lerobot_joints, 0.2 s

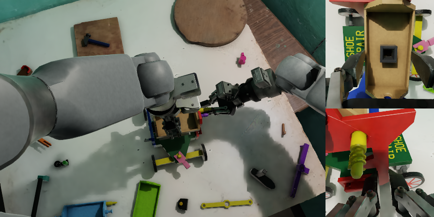R joints 17 58 -77 69 57 8 -54, 482 59 63, -20 79 -57, 97 24 -1, 16. L joints 106 70 -53 -109 -95 20 24, 424 120 135, 5 -21 -98, -97 -25 1, 64. Camera 183 140 922, 33 2 -94, 6 -100 0
{"right_j1.pos": 16.6, "right_j2.pos": 58.4, "right_j3.pos": -76.6, "right_j4.pos": 68.5, "right_j5.pos": 56.8, "right_j6.pos": 7.9, "right_j7.pos": -54.1, "right_grip.pos": 19, "left_j1.pos": 105.5, "left_j2.pos": 69.5, "left_j3.pos": -52.8, "left_j4.pos": -108.5, "left_j5.pos": -94.6, "left_j6.pos": 20.3, "left_j7.pos": 23.7, "left_grip.pos": 72}

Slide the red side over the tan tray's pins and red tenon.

{"right_j1.pos": 16.6, "right_j2.pos": 58.5, "right_j3.pos": -76.7, "right_j4.pos": 68.4, "right_j5.pos": 56.4, "right_j6.pos": 8.5, "right_j7.pos": -54.3, "right_grip.pos": 0, "left_j1.pos": 105.5, "left_j2.pos": 69.5, "left_j3.pos": -52.8, "left_j4.pos": -108.5, "left_j5.pos": -94.6, "left_j6.pos": 20.3, "left_j7.pos": 23.8, "left_grip.pos": 26}
